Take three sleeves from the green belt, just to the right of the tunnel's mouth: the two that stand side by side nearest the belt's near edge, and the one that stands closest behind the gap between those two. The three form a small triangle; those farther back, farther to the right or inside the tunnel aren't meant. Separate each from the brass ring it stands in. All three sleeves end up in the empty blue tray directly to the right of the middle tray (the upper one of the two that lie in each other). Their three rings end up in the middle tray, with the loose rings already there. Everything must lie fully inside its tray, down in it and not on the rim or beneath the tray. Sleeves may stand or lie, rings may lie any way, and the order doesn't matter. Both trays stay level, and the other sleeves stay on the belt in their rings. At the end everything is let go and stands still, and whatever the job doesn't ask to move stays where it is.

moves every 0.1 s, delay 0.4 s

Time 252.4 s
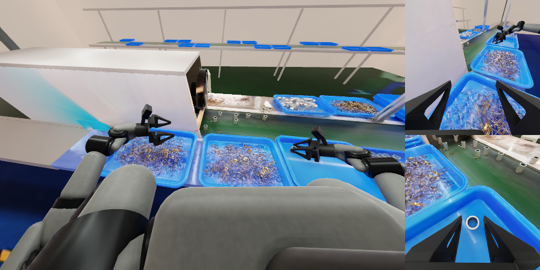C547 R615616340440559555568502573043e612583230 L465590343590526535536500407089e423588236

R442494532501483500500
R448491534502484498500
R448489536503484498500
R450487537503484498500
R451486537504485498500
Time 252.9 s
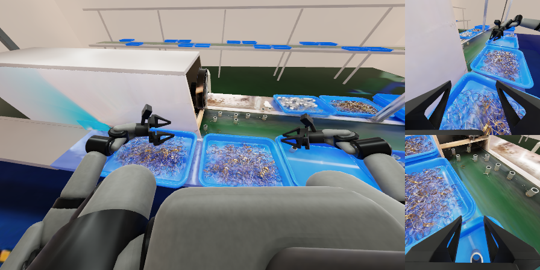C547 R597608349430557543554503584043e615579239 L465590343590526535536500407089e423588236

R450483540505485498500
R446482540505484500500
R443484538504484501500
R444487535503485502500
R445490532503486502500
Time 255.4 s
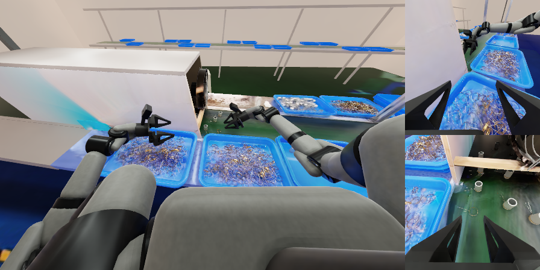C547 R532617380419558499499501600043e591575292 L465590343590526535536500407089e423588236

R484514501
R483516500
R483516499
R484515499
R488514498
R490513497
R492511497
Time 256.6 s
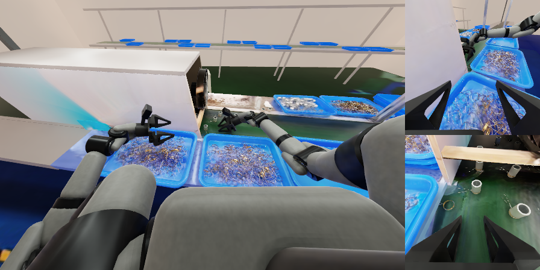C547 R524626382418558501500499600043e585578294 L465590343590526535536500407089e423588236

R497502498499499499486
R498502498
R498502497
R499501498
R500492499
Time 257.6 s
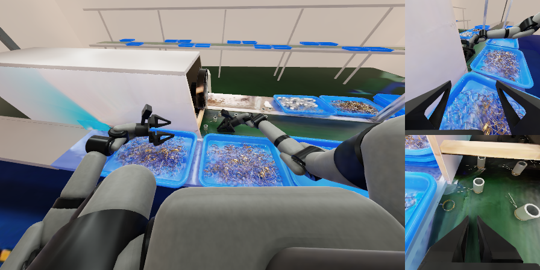C547 R522627381419559499500501600017e584578294 L465590343590526535536500407089e423588236

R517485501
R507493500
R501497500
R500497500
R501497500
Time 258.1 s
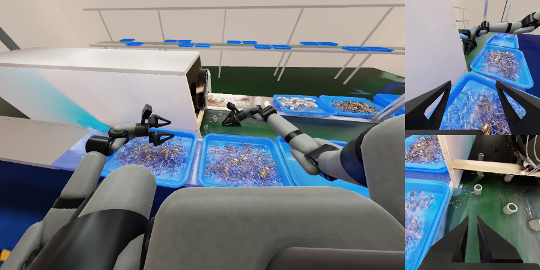C547 R531615381419559499499500600017e591574293 L465590343590526535536500407089e423588236

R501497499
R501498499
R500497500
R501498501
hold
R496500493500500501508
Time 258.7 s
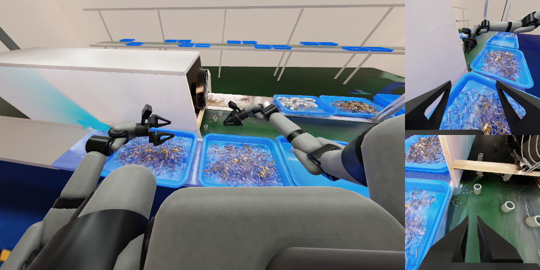C547 R531615381419559499499501600017e592573292 L465590343590526535536500407089e423588236

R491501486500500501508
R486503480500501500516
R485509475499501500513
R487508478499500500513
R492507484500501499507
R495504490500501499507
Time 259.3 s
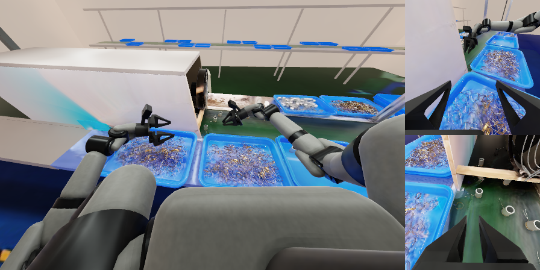C547 R529612378419558500499499600026e594574291 L465590343590526535536500407089e423588236

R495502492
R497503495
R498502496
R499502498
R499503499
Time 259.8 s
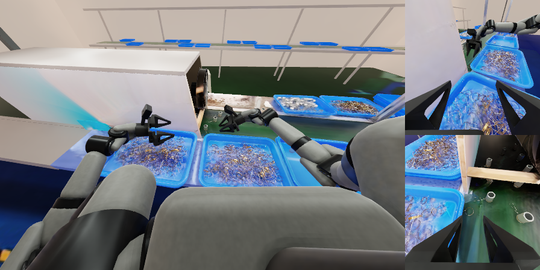C547 R523614370419558500499500600043e597576286 L465590343590526535536500407089e423588236

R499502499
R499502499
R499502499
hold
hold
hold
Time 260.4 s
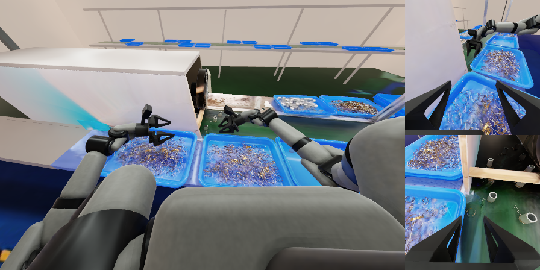C547 R523615369419558500500500600043e598576285 L465590343590526535536500407089e423588236

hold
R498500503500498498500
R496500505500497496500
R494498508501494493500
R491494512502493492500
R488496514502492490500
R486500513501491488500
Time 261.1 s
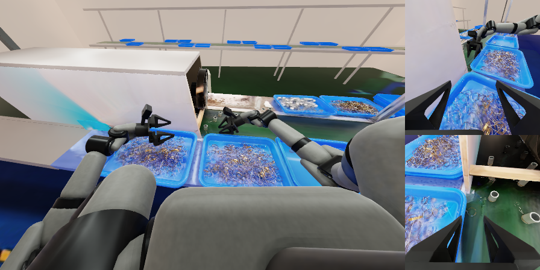C547 R523617369420560498499502600043e596576287 L465590343590526535536500407089e423588236

R484505508501492488500
R485507505502495490500
R487509501502496492500
R492509501501497493500
R495506501500498495500
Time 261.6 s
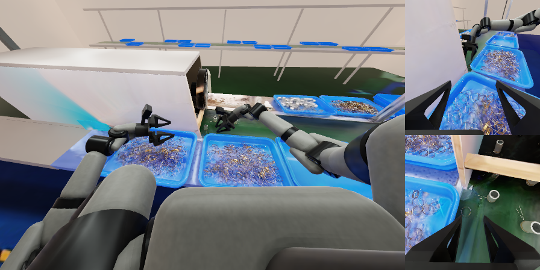C547 R519619373432573491488501599043e590571294 L465590343590526535536500407089e423588236

R496500503501499497500
R497498502
R498500501
hold
hold
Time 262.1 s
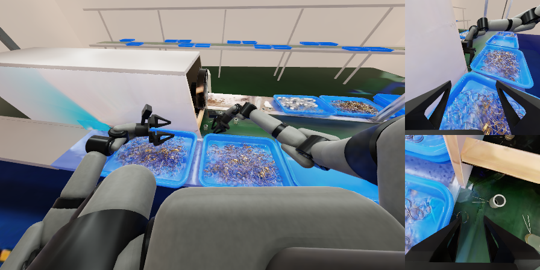C547 R514624373442581489482501598043e585570298 L465590343590526535536500407089e423588236

R500498501
R500498501
R499499501
hold
R500498501
R500498501
hold
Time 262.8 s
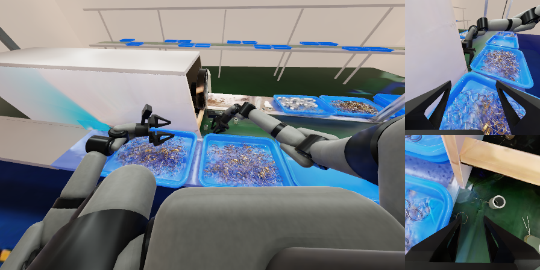C547 R514624374443581489482501598043e584569299 L465590343590526535536500407089e423588236

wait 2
R499501500500500499500
R499504500500500498500
R498504499
R497505499
R497506500
R498505499
R498504499
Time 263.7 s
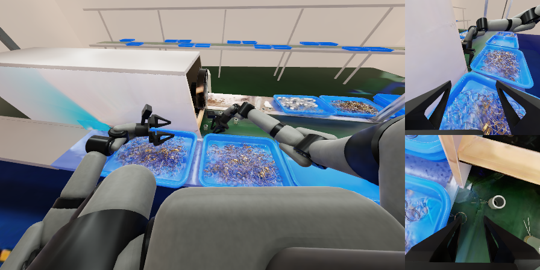C547 R513625374444582489482501598043e583569299 L465590343590526535536500407089e423588236

R499504499
R499504499
R499504498
R499504498
R499504498
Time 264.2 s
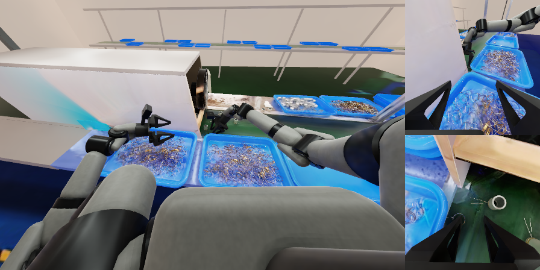C547 R513627375445583490483501598043e582570299 L465590343590526535536500407089e423588236

R499504499
R499504499
R498503499
R499504499
R500504498
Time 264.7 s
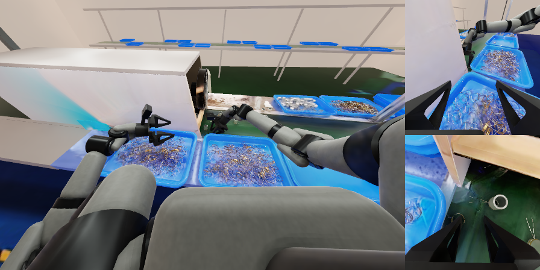C547 R513628375445583490483500598043e582570299 L465590343590526535536500407089e423588236

R500504498
R501503498
R501503498
R500504498
R500503498
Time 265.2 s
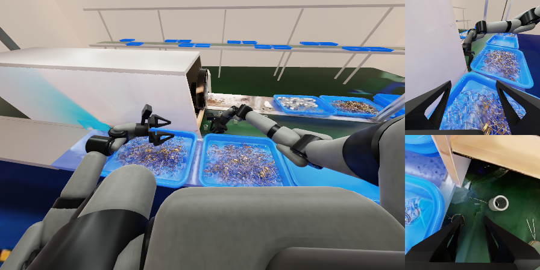C547 R512629375445583490482500598043e581570300 L465590343590526535536500407089e423588236

R500500500
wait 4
R502500502
R503499505
R506499509
R507499513
R509499516
R510499516
R508499514
R506499512
R504499508
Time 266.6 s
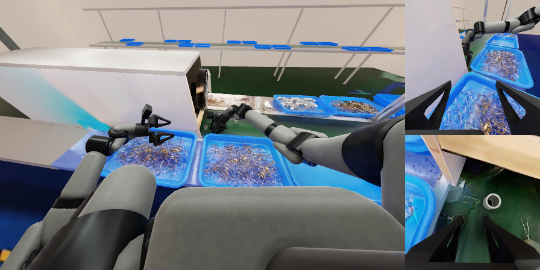C547 R513629379444582490482500598043e578569302 L465590343590526535536500407089e423588236

R504499506
R503494503
R503489500
R505480499500500501500
R506475498500500503500
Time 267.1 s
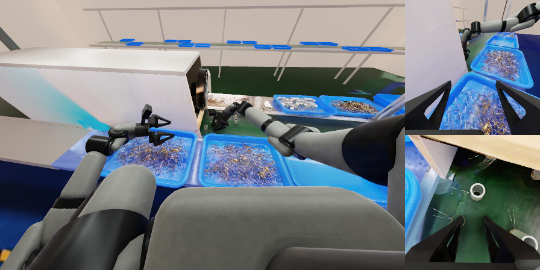C547 R516629385444582490482500598043e573567305 L465590343590526535536500407089e423588236

R510480495500501507500
R513487492499503511500e523501489
R516493489497504513500e524505487
R519492492498504513500
R513490492499503513500
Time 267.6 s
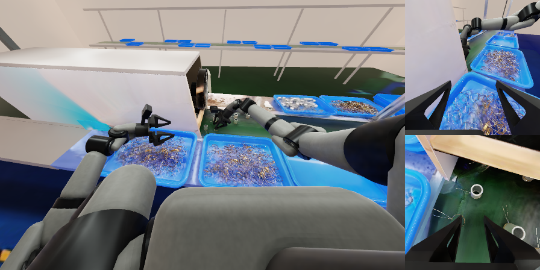C547 R518621385441580490482499598044e577567303 L465590343590526535536500407089e423588236

R510489494500502511500
R508491496500501508500
R506493497500501506500
R503492497500500505500
R502492498501500504500
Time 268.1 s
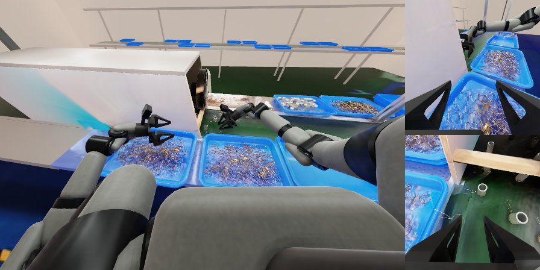C547 R525619380424565491489501599044e586570298 L465590343590526535536500407089e423588236

R501492499
R500492500e504493501
R500492501e503492502
R501494502
R500493503
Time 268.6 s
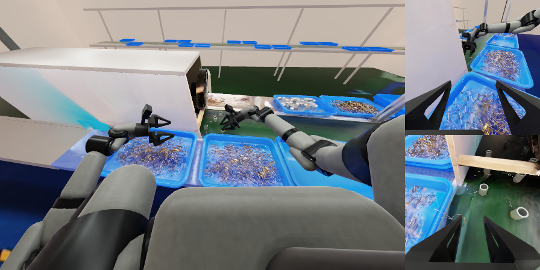C547 R527619379420560491491502600044e589572295 L465590343590526535536500407089e423588236

R500493503
R499494502
R500496501
R500498500
hold
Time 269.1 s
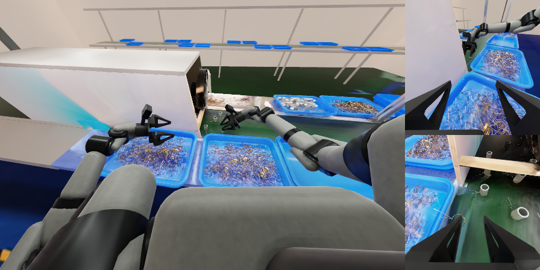C547 R527619378419559491490501600044e589571295 L465590343590526535536500407089e423588236

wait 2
R499491497
R499483494
R501481483499502500500
R503485473499504500500
R504494459499505499500
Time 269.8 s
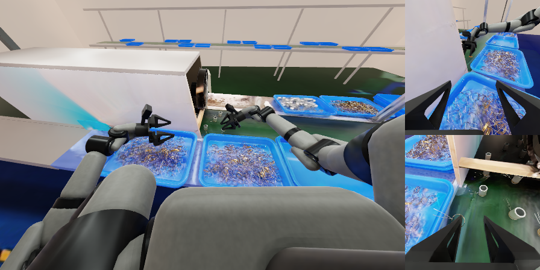C547 R527617378419558492490500600044e592570294 L465590343590526535536500407089e423588236

R505507448497507498500
R505511442497507499500
R505510444498507499500
R506517452497506498500
R505524459497504498500
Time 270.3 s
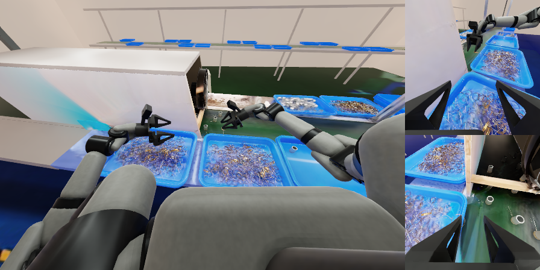C547 R526608364418557498496498600044e604566284 L465590343590526535536500407089e423588236

R504527473498503499500
R501525481
R500516490
R500511494
R501505498
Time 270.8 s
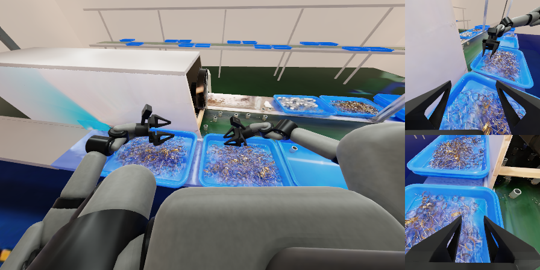C547 R527614344419558504505500600044e616562270 L465590343590526535536500407089e423588236

R500503499
R500502499
R500502499
hold
hold
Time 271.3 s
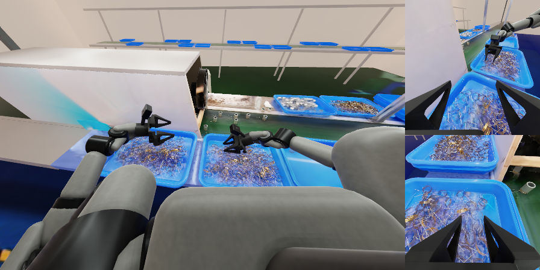C547 R527619340418558504505500600044e616563267 L465590343590526535536500407089e423588236

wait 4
R497500504
R495501509
R490503508
R488505504
R488504501
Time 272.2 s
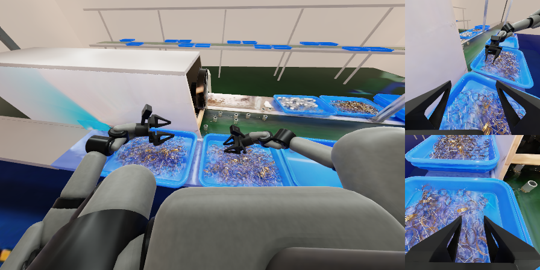C547 R527620340419558504505500600044e616564267 L465590343590526535536500407089e423588236

R491504500
R496504500
R498503500
R500503499498500498474
R501502499498500498474
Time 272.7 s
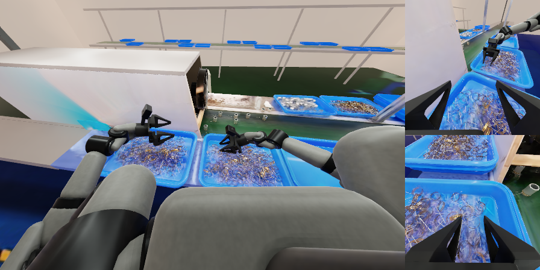C547 R522622342418557504505499600044e613569269 L465590343590526535536500407089e423588236

R501501500499500499486
R501501499499500499491
R501501499499500499491
R501500500499500500491
R501497499
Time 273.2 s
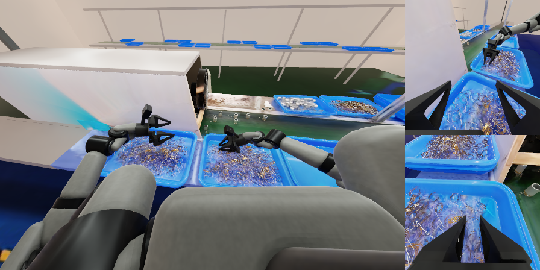C547 R521623342418558504505500600028e612570270 L465590343590526535536500407089e423588236

R501493500
R503487498
R506483496
R506485495
R507489498
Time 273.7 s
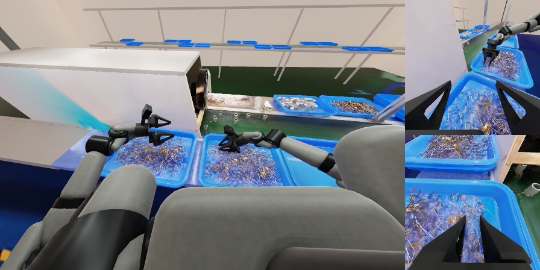C547 R521623342419558504505501600028e613569270 L465590343590526535536500407089e423588236

R504492500
R501493502
R499493503
R499493503
R499493503
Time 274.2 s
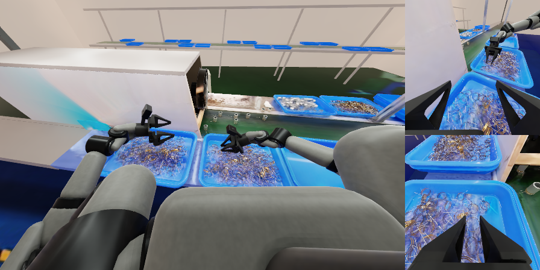C547 R524621339419559502505503600028e615565269 L465590343590526535536500407089e423588236

R499495502
R499496501
R500497501
R500498500
hold
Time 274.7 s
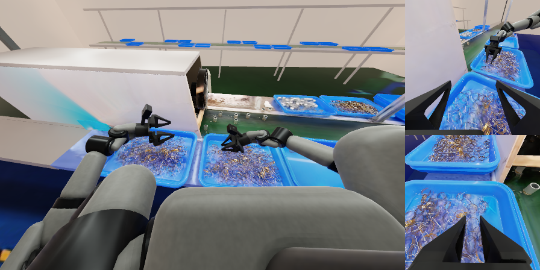C547 R524620340419559503505502600028e615565269 L465590343590526535536500407089e423588236

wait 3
R503502498
R507505495501500499490
R507509495
R505512495
R503510498
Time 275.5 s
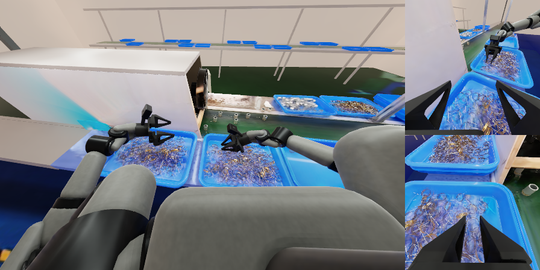C547 R524619340419558503505501600028e616565268 L465590343590526535536500407089e423588236

R502509499
R501505499500500500518
R501505499499500499518
R501505498499500499514
R502504499
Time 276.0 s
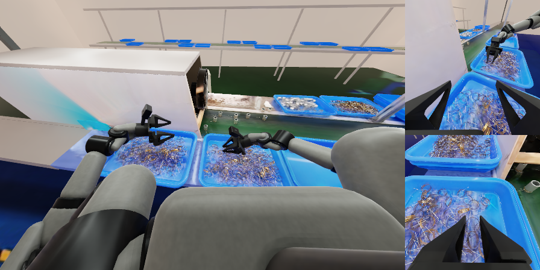C547 R526621339419558504505500600028e616565267 L465590343590526535536500407089e423588236

R502504499
R502505498
R502504499
R502503499
R502502499
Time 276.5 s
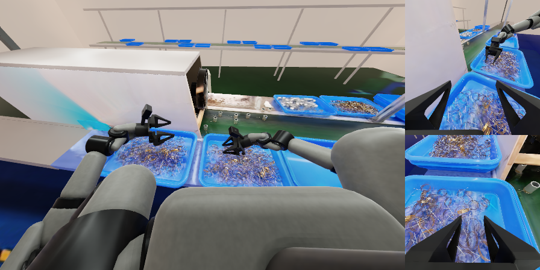C547 R526621339419558504505499600044e616565267 L465590343590526535536500407089e423588236

R501502499
R501502499
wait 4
R501491499
R501481499
R501469508500500500500
R498459518501500502500
R496464540502500505500
R493478554502500507500
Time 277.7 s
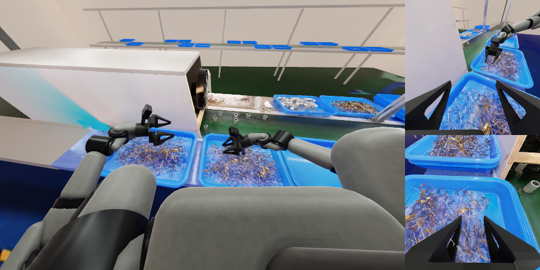C547 R526622338419558504505500600044e616565268 L465590343590526535536500407089e423588236

R493486563501501509500
R489486561501500509500
R487483560503500509500
R485481559504499509500
R478490543503499507500
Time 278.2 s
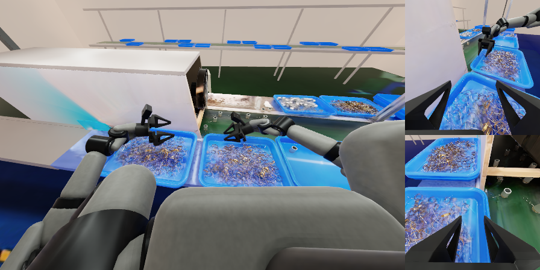C547 R528613358416554505508504600044e609567277 L465590343590526535536500407089e423588236

R472497528503499505500
R470497514503498504500
R476500506502498502500
R483497503502498501500
R488497503
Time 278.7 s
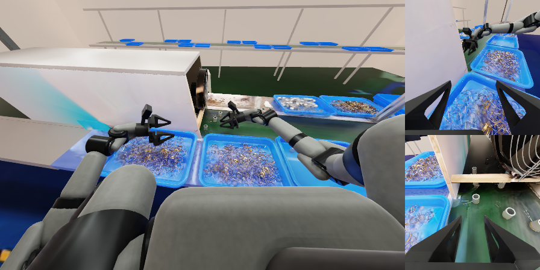C547 R524613381412546507510504599044e594574290 L465590343590526535536500407089e423588236

R489494502
R491492502
R494491503
R496491502
R496491502
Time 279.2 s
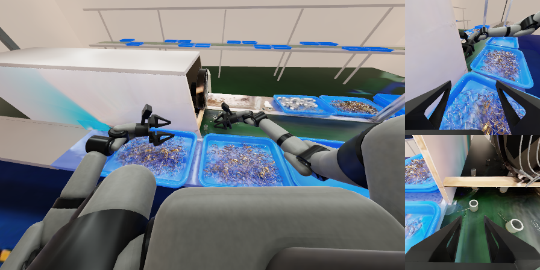C547 R516617383411544506509504600044e586576294 L465590343590526535536500407089e423588236

R496491502
R496491502
R497492502
R497494501
R498497500
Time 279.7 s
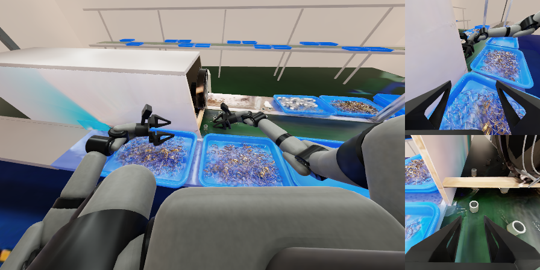C547 R515617383410544506509504600044e586577294 L465590343590526535536500407089e423588236

R498498500
R499498500
hold
hold
hold
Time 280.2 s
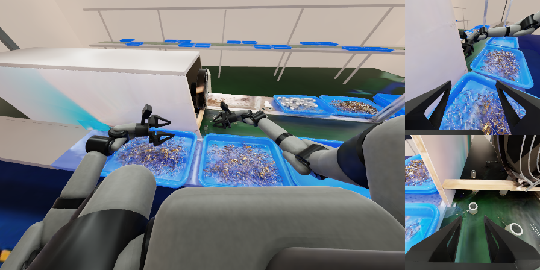C547 R515616384410544507508502600044e585576295 L465590343590526535536500407089e423588236

R492505501
R483510502
R478513502
R479512502500500501500
R483510502
R485509501
R488507501
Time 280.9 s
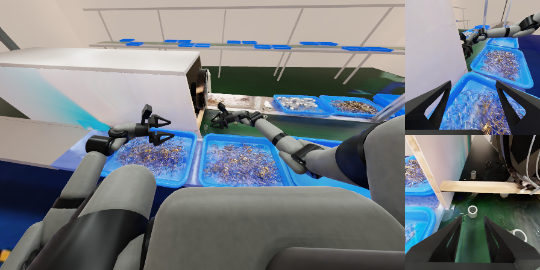C547 R509618384410544506508502600044e582577296 L465590343590526535536500407089e423588236

R491507501
R495504501
R497503500
R499502500500501500470
R501502500500500500470
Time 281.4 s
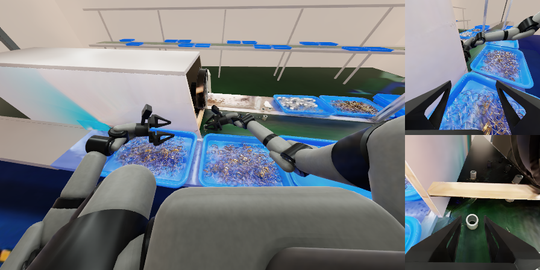C547 R502622385410543507508501600044e576578298 L465590343590526535536500407089e423588236

R501501500500500500482
R501501500500500500491
R501501499499500500491
R501500499500500500491
R501493500
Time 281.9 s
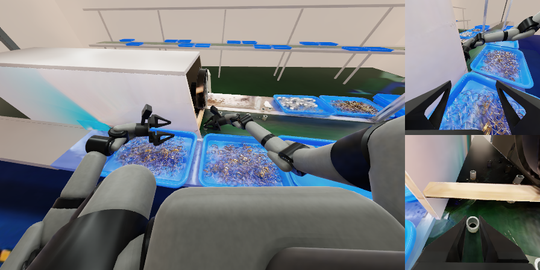C547 R501622385410542507508500600024e575579298 L465590343590526535536500407089e423588236

R501485500
R508475499
R516471499
R525475500
R527482499
R517492498
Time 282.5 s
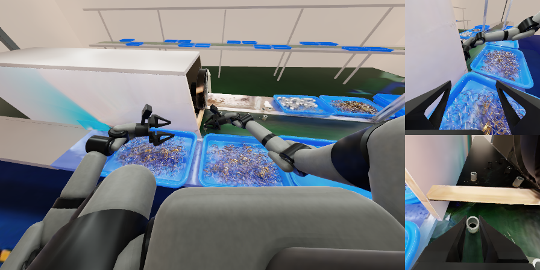C547 R501618384410542507508501600024e577578297 L465590343590526535536500407089e423588236

R508497500
R501498499
R499497499
R499496499
R499496499
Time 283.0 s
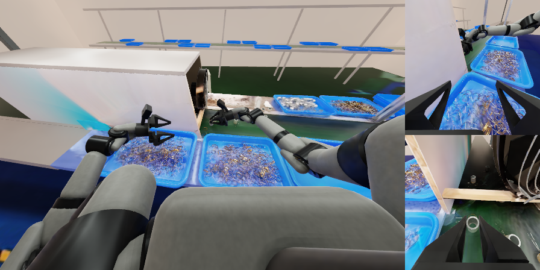C547 R510612384410544508508500600024e585576296 L465590343590526535536500407089e423588236

R500497499
hold
hold
hold
hold
